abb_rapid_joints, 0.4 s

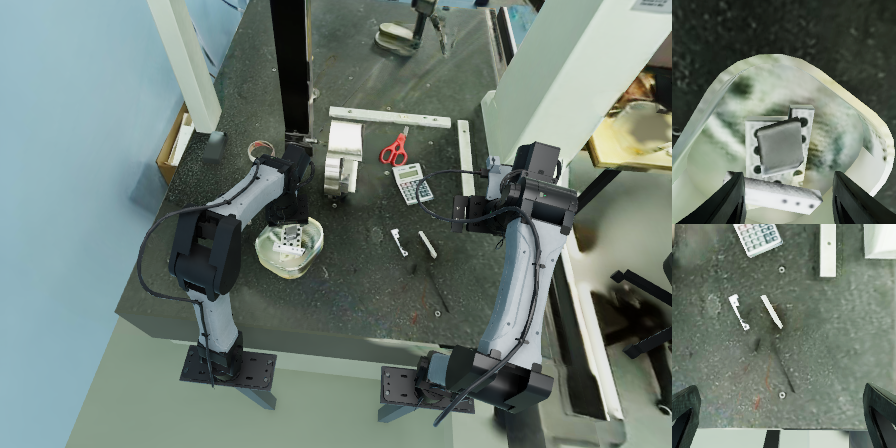R joints -13 77 97 -83 -7 -12, 278 -274 305, 46 2 -89, 1 -100 -2, 98. L joints -15 105 82 -60 0 -26, 354 135 96, 11 -3 -99, 18 -98 5, 52. Camera -147 -13 932, 52 3 -85, 10 -99 2
T_ROB_R: MoveAbsJ [-12.8,77.5,96.9,-83.2,-6.9,-11.9], vmax, fine, tool0;
T_ROB_R: g_MoveTo 98.2;
T_ROB_L: MoveAbsJ [-14.9,105.5,81.8,-60.0,-0.3,-25.7], vmax, fine, tool0;
T_ROB_L: g_MoveTo 51.6;

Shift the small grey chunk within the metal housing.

T_ROB_L: MoveAbsJ [-13.0,111.2,86.2,-64.4,2.1,-28.2], vmax, fine, tool0;
T_ROB_L: g_MoveTo 50.9;
